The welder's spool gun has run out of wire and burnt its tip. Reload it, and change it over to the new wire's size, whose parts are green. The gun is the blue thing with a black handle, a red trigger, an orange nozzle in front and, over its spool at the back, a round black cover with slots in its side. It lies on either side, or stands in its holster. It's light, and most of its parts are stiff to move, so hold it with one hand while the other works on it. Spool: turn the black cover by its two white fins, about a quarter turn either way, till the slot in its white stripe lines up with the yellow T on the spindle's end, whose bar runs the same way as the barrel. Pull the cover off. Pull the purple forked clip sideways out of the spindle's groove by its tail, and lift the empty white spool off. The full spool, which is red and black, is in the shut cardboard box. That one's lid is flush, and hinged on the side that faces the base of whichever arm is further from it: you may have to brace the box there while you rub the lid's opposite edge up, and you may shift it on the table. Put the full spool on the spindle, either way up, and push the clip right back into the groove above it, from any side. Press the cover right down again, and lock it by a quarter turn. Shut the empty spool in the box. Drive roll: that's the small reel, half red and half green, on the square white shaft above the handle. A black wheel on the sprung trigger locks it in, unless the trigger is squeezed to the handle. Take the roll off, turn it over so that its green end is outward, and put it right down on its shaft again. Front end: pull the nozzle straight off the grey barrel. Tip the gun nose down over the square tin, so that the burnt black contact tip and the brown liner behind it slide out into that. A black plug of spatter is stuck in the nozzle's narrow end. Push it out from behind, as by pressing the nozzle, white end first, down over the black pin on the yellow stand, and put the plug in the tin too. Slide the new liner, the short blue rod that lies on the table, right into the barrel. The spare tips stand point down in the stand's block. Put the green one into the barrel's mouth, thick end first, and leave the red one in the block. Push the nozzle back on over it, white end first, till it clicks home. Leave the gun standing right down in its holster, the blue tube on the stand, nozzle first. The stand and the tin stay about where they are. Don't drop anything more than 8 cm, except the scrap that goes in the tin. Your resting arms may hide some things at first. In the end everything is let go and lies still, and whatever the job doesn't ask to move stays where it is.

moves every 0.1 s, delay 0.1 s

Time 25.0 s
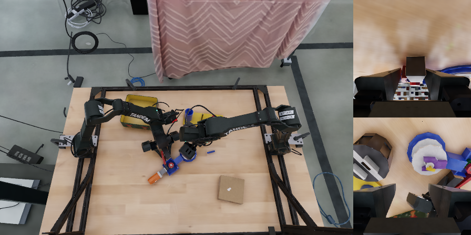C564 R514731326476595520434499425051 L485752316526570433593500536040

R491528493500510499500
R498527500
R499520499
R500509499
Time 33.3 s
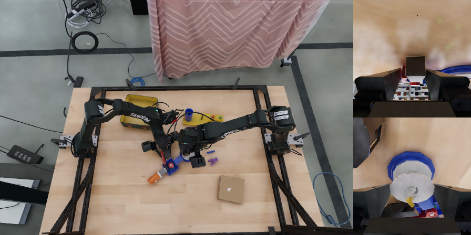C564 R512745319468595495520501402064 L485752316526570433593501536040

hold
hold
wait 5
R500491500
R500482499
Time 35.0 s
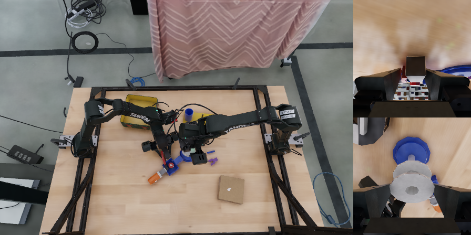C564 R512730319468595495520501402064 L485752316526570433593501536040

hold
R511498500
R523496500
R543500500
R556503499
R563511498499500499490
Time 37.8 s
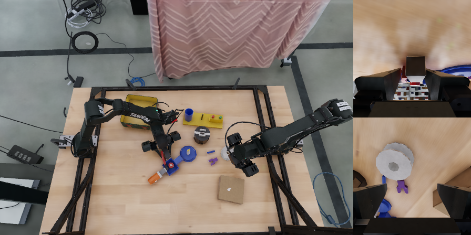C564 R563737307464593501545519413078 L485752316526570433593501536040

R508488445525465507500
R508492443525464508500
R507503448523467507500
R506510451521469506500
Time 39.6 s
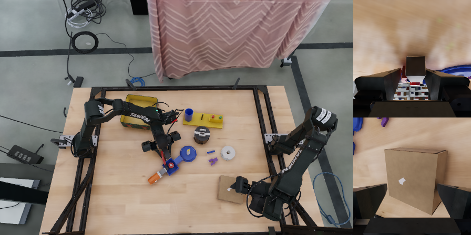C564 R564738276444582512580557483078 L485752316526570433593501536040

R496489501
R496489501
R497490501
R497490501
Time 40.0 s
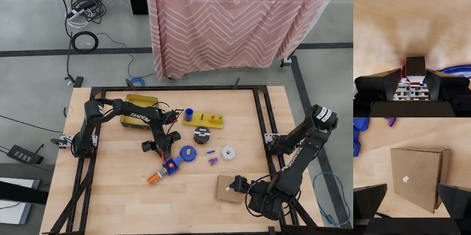C564 R562734276444582512580557483078 L485752316526570433593501536040

R498494501
R499498500
hold
hold
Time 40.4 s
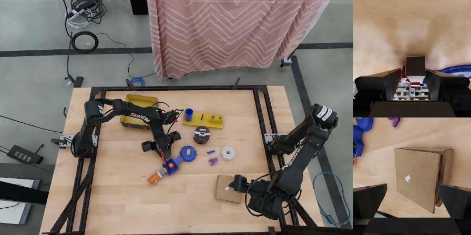C564 R561733276444582511580557483078 L485752316526570433593501536040

R502502498
R503504496
R499505498
R495504501
R491500503
R490498503
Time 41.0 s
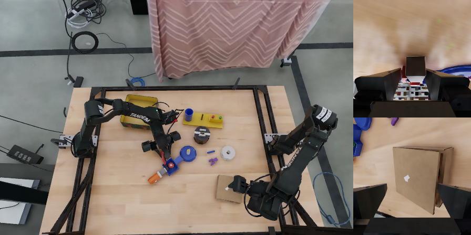C564 R560734276444582511580557483078 L485752316526570433593501536040

R489487503
R488479504
R482468505
R477463507
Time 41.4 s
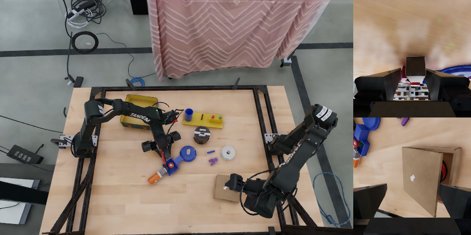C564 R556728277444582511580557483078 L485752316526570433593501536040

R468466510
R462472511500501501500
R458483512
R456490512
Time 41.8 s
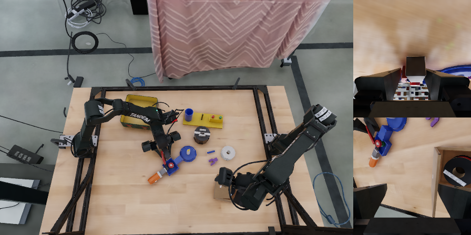C564 R542716280444582512580557482078 L485752316526570433593501536040

R465498510
R474500506
R488502502
R496500501
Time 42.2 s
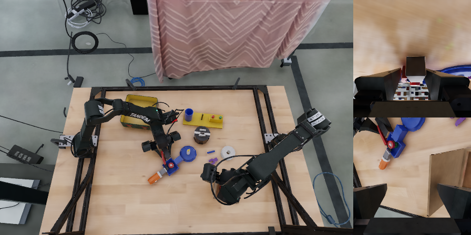C564 R529715283444582512580557482078 L485752316526570433593501536040

hold
hold
hold
R512495497499501499500
R523491496498502499500
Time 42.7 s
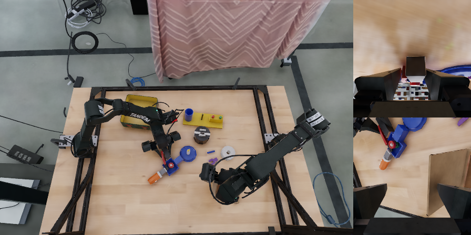C564 R530715283444582511580557482078 L485752316526570433593501536040

R543497499486514494500
R557506502474525489500
R563520504469531486500
R562531504469530485500
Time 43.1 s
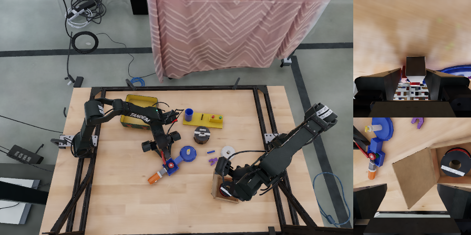C564 R548716284455589504577541451078 L485752316526570433593501536040

R555539504473526487500
R547541503476523489500
R532532502484516493500
R520522501490510496500
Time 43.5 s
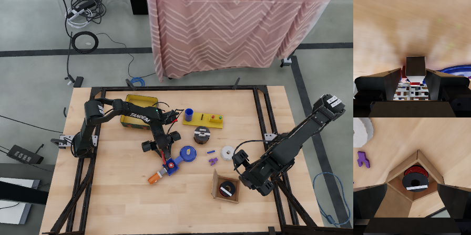C564 R569730286470594486557506418078 L485752316526570433593501536040

R508510500496504499500
R503504500
hold
hold
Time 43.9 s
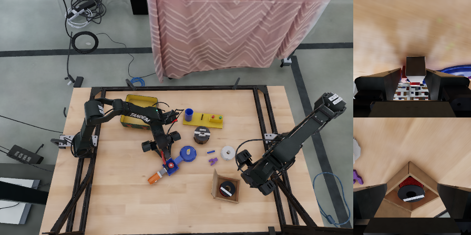C564 R572734287471594482552500415078 L485752316526570433593501536040

hold
R492500495
R483502491
R471503485
R464505481499499500500
R469509483
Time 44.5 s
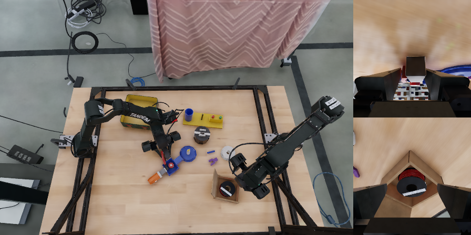C564 R564735282471594482552500415078 L485752316526570433593501536040

R478515488
R487518493
R491519495
R495518497
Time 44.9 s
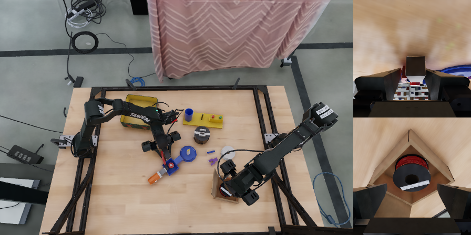C564 R556741277471594481553499415078 L485752316526570433593501536040

R496517498
R497509498500500500460
R499503499500499500460
R500500500500500500460
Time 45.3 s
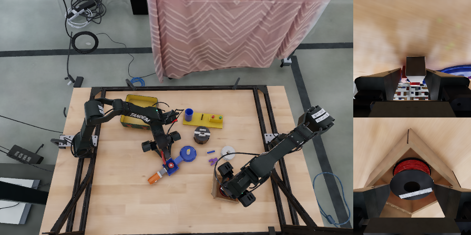C564 R555746276471594481553499415066 L485752316526570433593501536040

R500500500500500500460
R500490500500500500460
R501480501500500500460
R500466503
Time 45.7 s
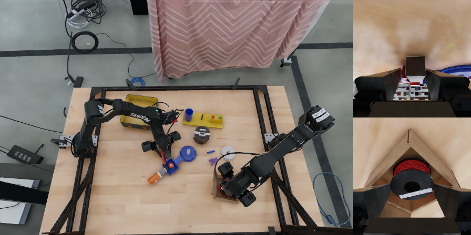C564 R555744277471594481554500416065 L485752316526570433593501536040

R501460505500502500490
R504453517500507500490
R507450529500510500490
R499452541500515500490
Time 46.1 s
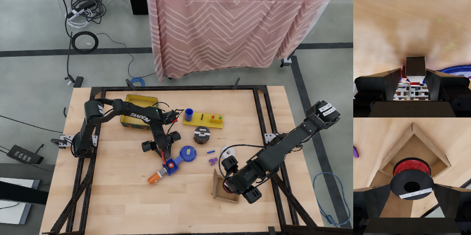C564 R556727281471594483549499413065 L485752316526570433593501536040

R490456547500518500490
R476469550500520500490
R465480551500522500490
R455497546500521500490
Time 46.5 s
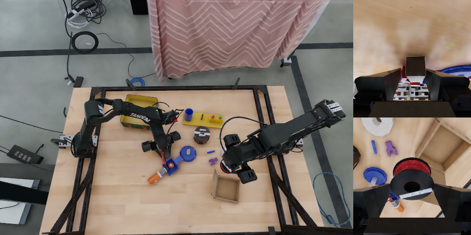C564 R549712299467594491525499403065 L485752316526570433593501536040

R450506541500519500490
R448520533500517500490
R446526527500515500490
R451530518500512500490
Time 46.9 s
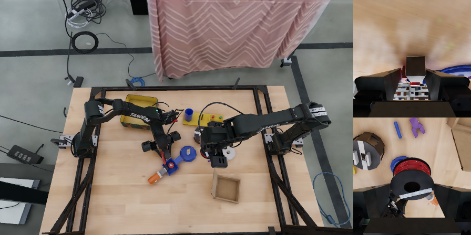C564 R529717314467594500499499400065 L485752316526570433593501536040

R456529514500510501490
R469523510500506500490
R479515507501504500490
R490506503
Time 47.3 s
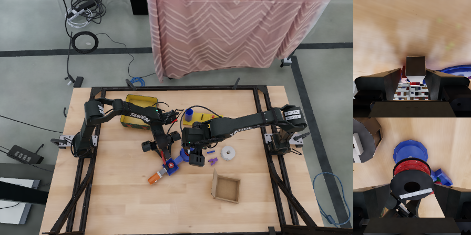C564 R514728319467594504487500401065 L485752316526570433593501536040

R496502500
hold
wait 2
R498504501499500500490
R497510501
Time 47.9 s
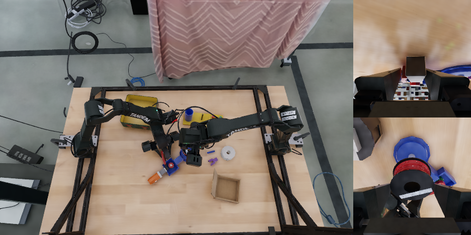C564 R512729319467594505486501401065 L485752316526570433593501536040

R498519501
R500526500
R500527499
R500526500
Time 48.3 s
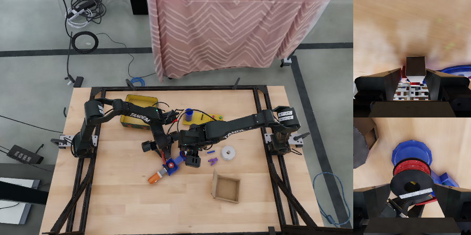C564 R512737319467594504486500401065 L485752316526570433593501536040

R500519500
R500515500
R500507500
R500503500
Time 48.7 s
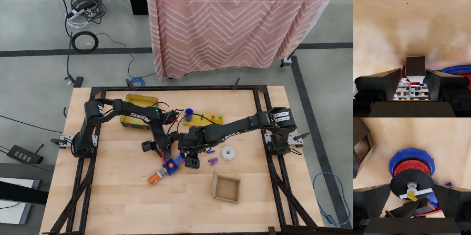C564 R512744319467594504486500401065 L485752316526570433593501536040

hold
hold
R500500500500500500515
R500500500500500500515
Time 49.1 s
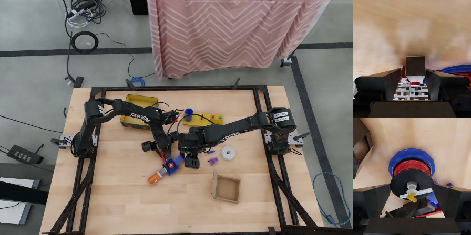C564 R512744319467594504486500401066 L485752316526570433593501536040

R500500500500500500513
hold
R502488500
R503477501
